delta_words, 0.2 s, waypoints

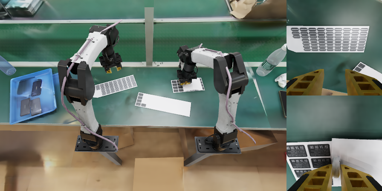R 224 826 543, 0 100 -2, 100 0 4, 9. L -171 691 542, 1 100 3, 95 -2 33, 29. Camera 847, -2 87 49, 100 2 0

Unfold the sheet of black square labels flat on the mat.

R near 1 close 9 L right 0 open 1
